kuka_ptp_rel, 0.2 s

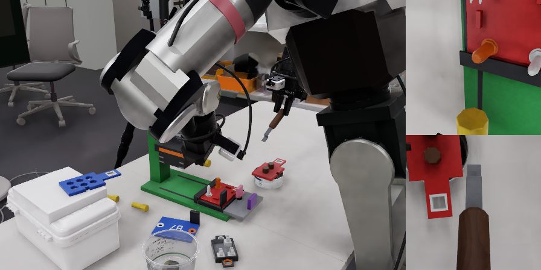R joints -22 -92 48 -129 113 -38 52, 204 -264 185, 7 31 -95, 100 -8 5, 19. L joints -35 51 -58 -118 -147 -49 13, 256 62 144, 22 -48 -85, -7 86 -50, 32. Camera -308 795 590, 56 -73 -39, -79 -61 0

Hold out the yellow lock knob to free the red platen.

R: PTP_REL {A1 0.94, A2 2.50, A3 0.99, A4 4.50, A5 3.70, A6 5.91, A7 4.34}
R: GRIP(6.0)
L: GRIP(32.4)
